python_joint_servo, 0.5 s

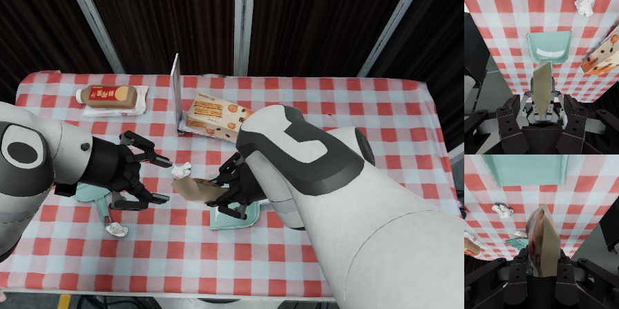R joints -5 -3 21 -150 72 133 1, 389 -15 170, -2 71 -71, -100 -4 0, 28. L joints -9 -20 3 -154 -57 126 -104, 383 76 255, 3 -70 -71, 100 3 2, 58. Camera 176 -57 872, 40 1 -92, 4 -100 1
right.servo_j([-0.091, -0.056, 0.374, -2.619, 1.254, 2.315, 0.016])
right.gripper.move(0.028)
left.servo_j([-0.158, -0.350, 0.048, -2.694, -0.997, 2.197, -1.813])
left.gripper.move(0.058)

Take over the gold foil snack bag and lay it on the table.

right.servo_j([-0.091, -0.056, 0.374, -2.621, 1.254, 2.315, 0.016])
left.servo_j([-0.142, -0.331, 0.027, -2.681, -1.013, 2.191, -1.823])
